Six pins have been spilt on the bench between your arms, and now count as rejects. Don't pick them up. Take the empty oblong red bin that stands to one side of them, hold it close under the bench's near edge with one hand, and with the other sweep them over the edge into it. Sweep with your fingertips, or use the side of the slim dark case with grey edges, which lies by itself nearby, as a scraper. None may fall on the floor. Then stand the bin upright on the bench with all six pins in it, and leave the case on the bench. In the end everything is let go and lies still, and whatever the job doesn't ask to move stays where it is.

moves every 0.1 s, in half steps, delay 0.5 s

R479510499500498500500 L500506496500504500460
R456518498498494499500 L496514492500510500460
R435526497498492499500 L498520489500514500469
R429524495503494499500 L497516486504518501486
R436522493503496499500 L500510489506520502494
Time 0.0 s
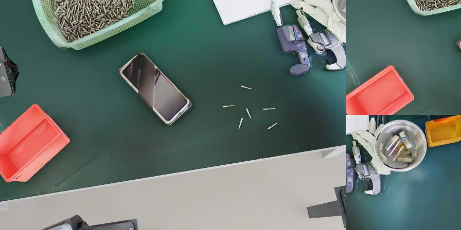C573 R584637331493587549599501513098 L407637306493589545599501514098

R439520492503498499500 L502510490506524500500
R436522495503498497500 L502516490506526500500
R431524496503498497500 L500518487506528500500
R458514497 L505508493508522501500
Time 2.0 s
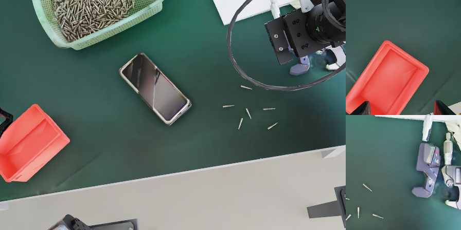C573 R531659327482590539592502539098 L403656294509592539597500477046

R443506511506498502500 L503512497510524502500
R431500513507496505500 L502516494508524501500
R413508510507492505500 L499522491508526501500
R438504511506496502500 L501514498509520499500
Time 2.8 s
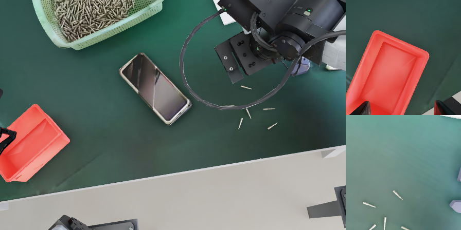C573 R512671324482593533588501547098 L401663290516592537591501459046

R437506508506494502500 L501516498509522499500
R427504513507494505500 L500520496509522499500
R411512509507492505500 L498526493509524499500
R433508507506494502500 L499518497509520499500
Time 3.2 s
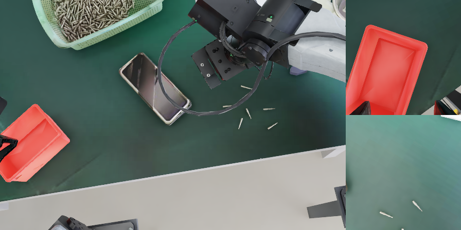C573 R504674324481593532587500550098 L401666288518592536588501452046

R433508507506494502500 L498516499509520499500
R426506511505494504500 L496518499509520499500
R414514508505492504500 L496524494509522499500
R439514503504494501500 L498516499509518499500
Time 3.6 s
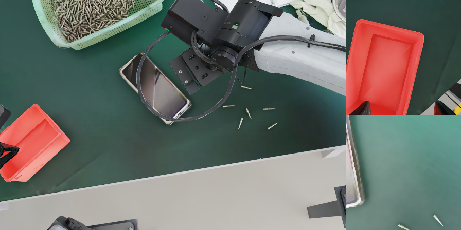C573 R492679324480593530583500555098 L400670285522592534582501443046

R444512500502494501500 L499512502509516499500
R445504505504494501500 L499512502509514499500
R440504505503494503500 L498514499509512499500
R449510500502494501500 L497512501509512499500
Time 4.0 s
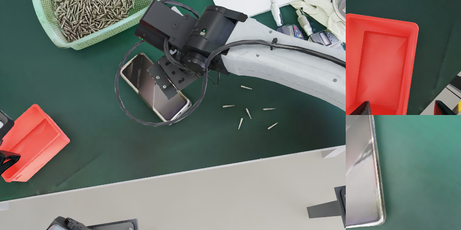C573 R481683324478593529581501559098 L399674283525592531577501436046

R459508502 L499508504509510499500
R463502501 L499506504507508498500
R468498501503496503500 L499506504507506498500
R468498501 L499506504507506498500
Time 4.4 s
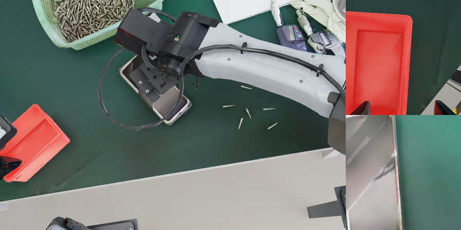C573 R472687324478594528579500562098 L399676282527592530572501431046

R470500500 L500506504507506498500
R472502500502496501500 L499506504507504498500
R472504500 L499506504507504498500
R476500502 L498506506507504498500
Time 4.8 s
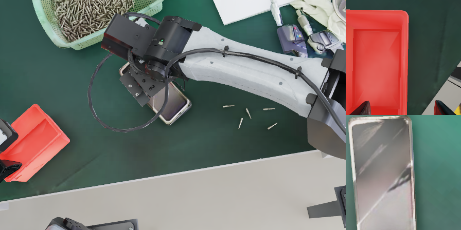C573 R467689323478594527578500563098 L399677281528591529569502428046

R480498501 L500504506507502498500
R485494499 L500502506505502498500
R487494501 L500500506505500498500
R487496500 L500500506505500498500
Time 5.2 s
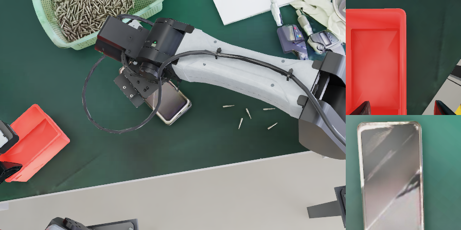C573 R465690323478594527577500564098 L399678280529591529568502426046

R487494500 L500500506507500498500
R489496500 L502500505
R496498500 L503500503
hold
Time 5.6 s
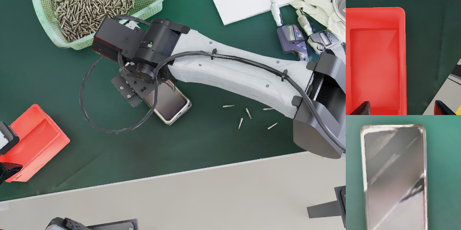C573 R463691323478594527577500564098 L399679280529591529567502426046

hold
hold
hold
hold
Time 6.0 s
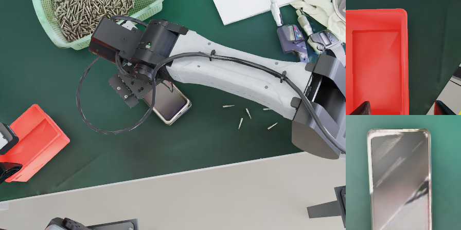C573 R462690323477593527576500565098 L398679281529591531567503426046

R502524501497498497500 L498524499493500506500
R500548500494498493500 L496548500487498512500
R501568498491498490500 L498564495482496515500
R501572498488498491500 L501562492477496515500
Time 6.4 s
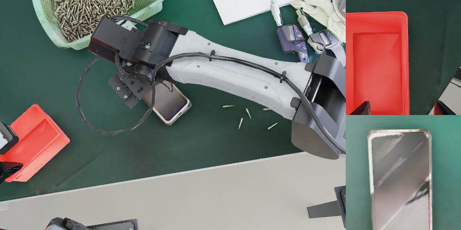C573 R462690323477593527576500565098 L399679281530590532567504426046

R498558499489498494500 L500554487480494514500
R496542499490498498500 L498542489482494513500
R494528498493498502500 L498532489485494511500
R494520500493500502500 L496524492488496510500
R496518500493500502500 L498520493488496508500
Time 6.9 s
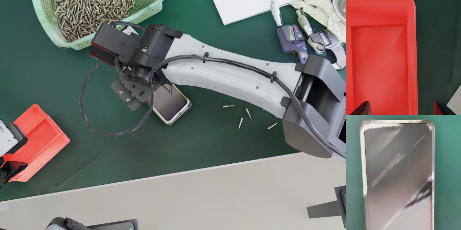C573 R462695323480595525576498565098 L397685282526592530566506425046

R496522500493500502500 L498518495491496507500
R497520501493500502500 L498518495491496507500
R497516501493500502500 L498518495491496507500
R497516503493500502500 L500520496492498505500
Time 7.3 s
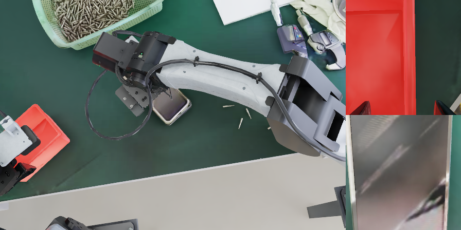C573 R463704322485596522575497566098 L398694282520595524566505425046

R497514503495502502500 L500516494492498505500
R499508504495502502500 L500510494492498504500
R499502504495502502500 L500506496492498504500
R499500504496502505500 L497504497494498504500
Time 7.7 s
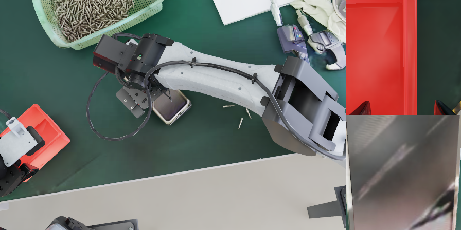C573 R462708322486597520575497566098 L397697281517596522567505426046

R499500504496502505500 L499502497495498502500
L500502496495498502500
R503500503
R503500503
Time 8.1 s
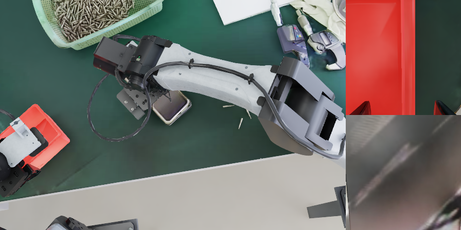C573 R462710321487597519575497567098 L398699281516597521567505426046

hold
hold
hold
hold
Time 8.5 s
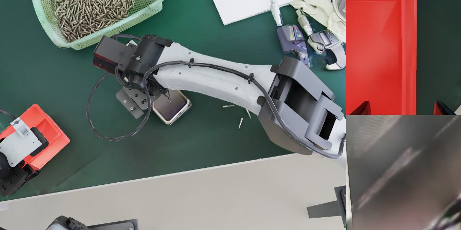C573 R462710322486597518575498567098 L397700281515597520567505426046

R500496500
R500494500
R500494500
R498492499
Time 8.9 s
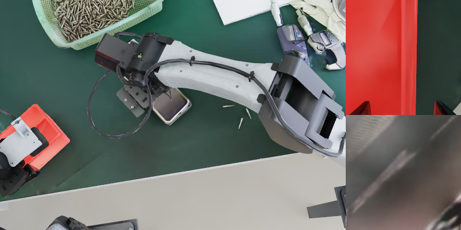C573 R462710322485597517575500566098 L397700281514597518568504427046

R497490501
R497490501
R497490501
R497492501
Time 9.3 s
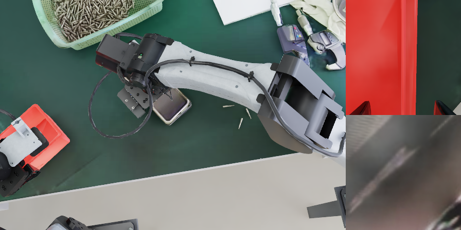C573 R462711322486598517575500566098 L397700281514597518568504427046

R497492501
R497492501
R497492501
R497492501
R497492501
R497492501
R497488501500500500495 L499500502500500500476
R497484501500500500495 L499500502500500500476
R497484501502500501462 L499500502500500500466
R495492502501500503464 L500500500500500500477
R497494501500500500483 L500500500500500500495
R497496501500500500485
R496494500500500500485
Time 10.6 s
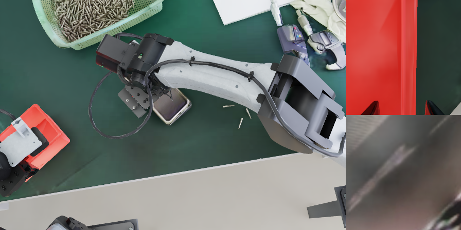C573 R462710322486598517575499566095 L397700281514597518568504427028

R496494500502500501485
R495482502 L498486499
R497470503501498503490 L498470499
R514452509501488503490 L500444506500504500498
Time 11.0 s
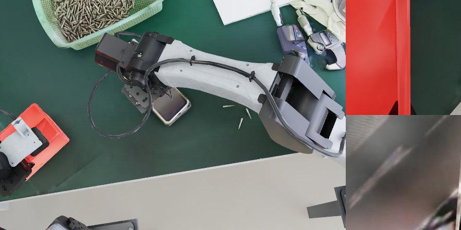C573 R462710322486598517575499566074 L397700281514597518568504426003

R527442512500478504490 L499424515503506503498
R545442517500468504490 L499416536509510510498
R551448517501466503490 L508422541511510511498
R546464515501466503490 L511436538508508507498
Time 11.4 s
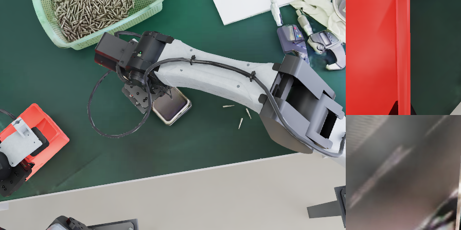C573 R463708322487598517575499566074 L398699280515597518568503426003

R537482505500468500490 L511448534506504507498
R532492499498470499490 L510456531506502507498
R527494497498474499490 L508462529505502504498
R522490500500478500490 L504464523505500504498
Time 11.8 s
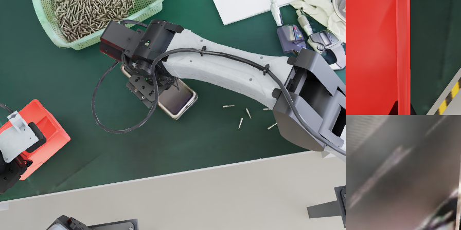C573 R467702324484598515569500572074 L401691281518597515564500423003

R517488500499482502490 L500468522505500504498
R515488499499486502490 L499472519505500504498
R517490500499486502490 L499472519505500504498
R517490500499486502490 L501472520505500504498
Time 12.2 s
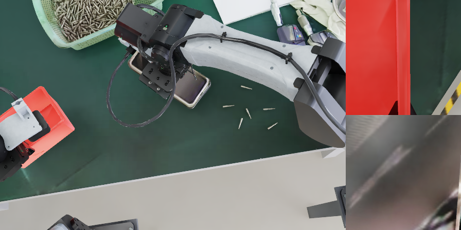C573 R473698326482598514560500580074 L405685285518597515559501420003

R519490501499486502490 L501472520505500504498
R513492500499490502490 L498478516
R510494497499492502490 L494482515
R506496496 L491482512
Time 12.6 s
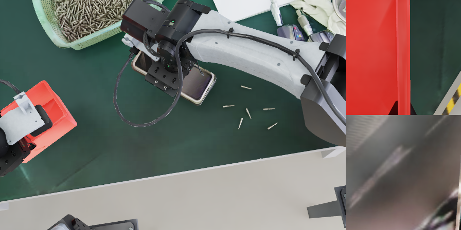C573 R475697326482598512554499584074 L406682287518597515558501419003

R506496496 L491482512
R506496496 L491484512
R506496496 L492484510
R503496497 L493488508
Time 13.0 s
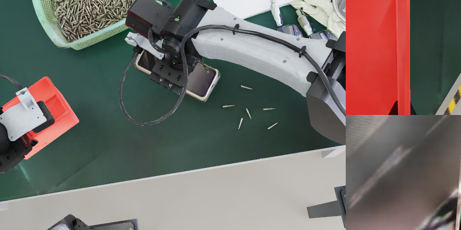C573 R477696327481598512550499587074 L408681289518597515557502418003

L496494505
hold
hold
hold
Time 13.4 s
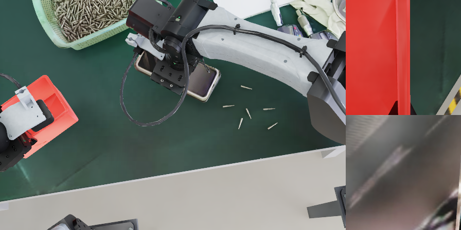C573 R477696327481598511549499587074 L408680289518597515557503418003

hold
hold
R515502506500492500490 L525500503500504500498
R531504509500484500490 L550498508500506500498
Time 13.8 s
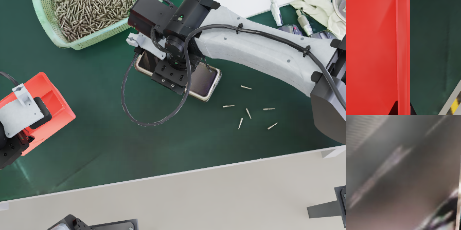C573 R477696326480597511548500588074 L407679290516597517558504418003

R544506512501476498490 L573498510500508500498
R548504514501470498490 L581498507500504500498
R547506511502464501490 L582504503498502499498
R546508509502462501490 L582510499498500499498
R547508507501460498490 L582514497498500499498
R546508509501460498490 L581514496498498499498
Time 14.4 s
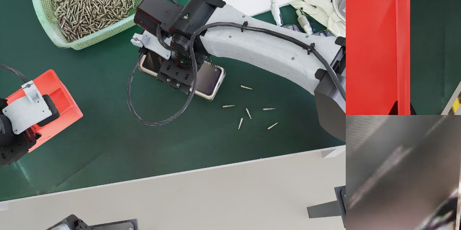C573 R479697327480597510546501589074 L410679291517597515555504416003

R530508505500468500490 L555512495
R530508505500468500490 L553514490496494500498
R535508504499466502490 L562514489497498501498
R543510505499462502490 L577516488497502501498
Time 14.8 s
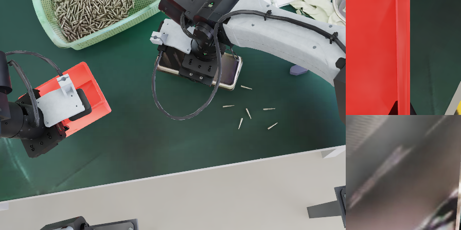C573 R489697330479597507531500595074 L427677294518597515546505411003

R532508506499470502490 L554516488
R528514504500470500490 L551518485497496501498
R530520500499468502490 L558520483497498501498
R536526501499466502490 L572522480497500501498
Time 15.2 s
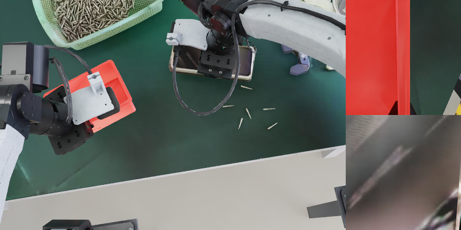C573 R496698332478598505518499598074 L437677295518597514544504410003

R529520502497472501490 L549522482495496502498
R515524499497478501490 L546524479496496505498
R504530495497484501490 L553522477498498506498
R504540491496488500490 L567522474499500504498
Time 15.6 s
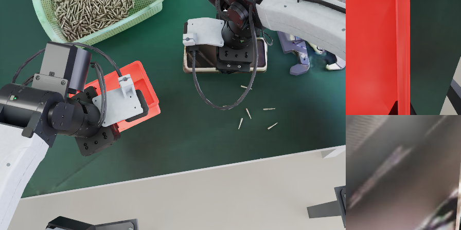C573 R503699334478597502503498600074 L451677293520597514539505408003

R504536491494492500490 L545520483
R504532491494494498490 L546518481499494502498
R501530492494496498490 L552514475501496503498
R500532489493498497490 L568516468502500501498
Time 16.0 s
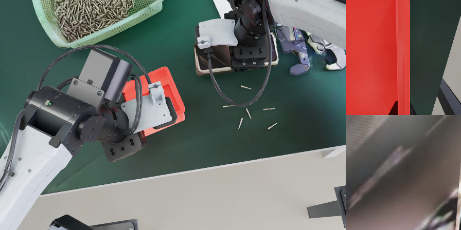C573 R508702336477597501491497600074 L463678290520597512534505406003

R500530489493498497490 L548512482
R500530489493498497490 L548508482504496501498
R502530490493500497490 L554506475504496500498
R502532490493500497490 L568506466505500498498
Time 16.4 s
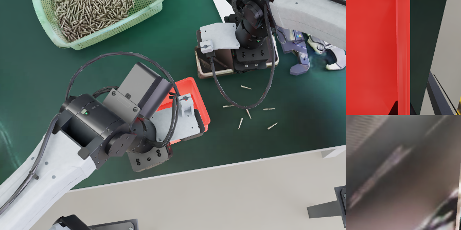C573 R509704336476597501487496599074 L472679286520598511532504405003

R500530489491500496490 L550504480505496498498
R500528489491500496490 L549504478504496500498
R500526489491500496490 L553506473506496500498
R502526490491500496490 L565508463505498498498
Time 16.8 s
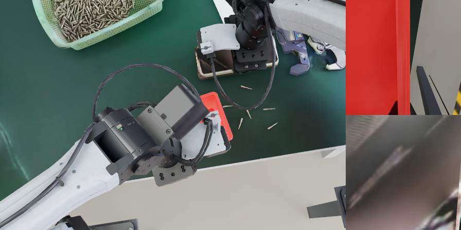C573 R509705336476597501487495599074 L483682279518598509527503404003

R502528490491500496490 L548506475505496498498
R500528489491500496490 L548504475505496498498
R500526489493500497490 L555504472508496496498
R501524492493500497490 L568506461506498496498
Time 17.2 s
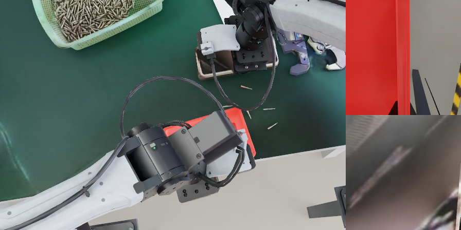C573 R509706336476597501487495599074 L492684272518598508524503403003

R500516494 L550506474505496498498
R500510496 L547516477505496498498
L552526475508498496498
L559534467507500498498
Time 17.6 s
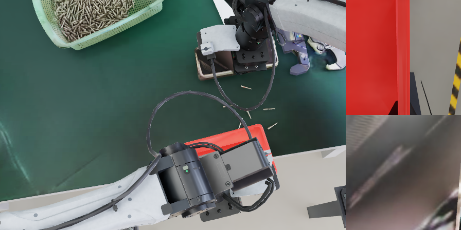C573 R509707336476597501487496599074 L501685264518598507522503402003

L540526479506500500498
L527540495507498498498
L519556505510498495498
L509582504511500500498
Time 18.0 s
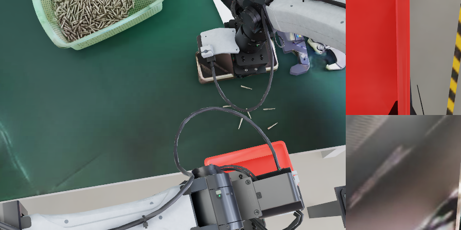C573 R509709335477597498486499599074 L508687258519598507520503402003

L484580503509500510498
L476586506508500512498
L481586510510500508498
L479600509510502508498
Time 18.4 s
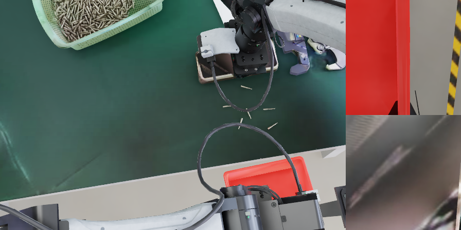C573 R509709335477597498486499599074 L518692252522597507518504402003

L471584508508502512498
L471584508509502510498
L479584509511504506498
L476598508512504509498
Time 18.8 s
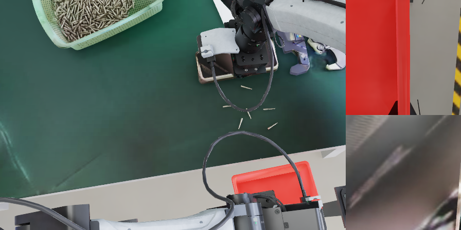C573 R509709335477597498486499599074 L521703251523597509517506402003

L466584506510504512498
L464568521509504510498
L473554533511504506498
L473550539510506508498
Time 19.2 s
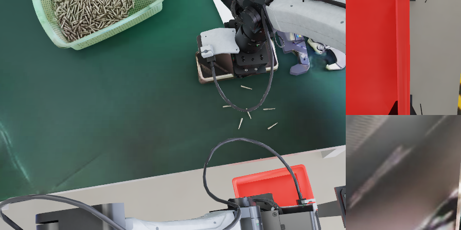C573 R509709335477597498486499599074 L521715251523597511517507402003

L466550540509504510498
L467540537507502509498
L468528533508502507498
L471518532506502507498
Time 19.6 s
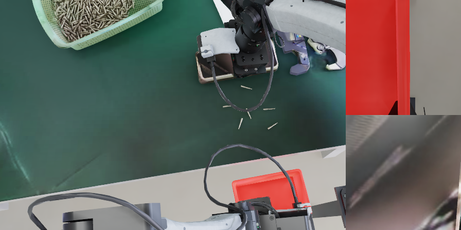C573 R509709335477597498486499599074 L521726251522597513515509402003

L470516534506502507498
L470514534506502507498
L471514532504502506498
L472514530504502506498
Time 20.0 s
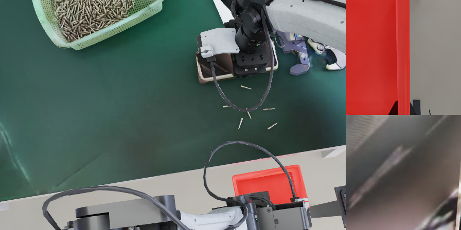C573 R509709335477597498486499599074 L520731255522597514513511402003

L474514524504502506498
L475514516502502505498
L477514511
L477514511
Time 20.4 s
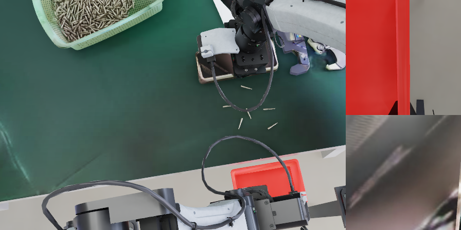C573 R509709335477597498486499599074 L519731258522597514513512402003

L477514511
L477514511
L480512507
L488508504
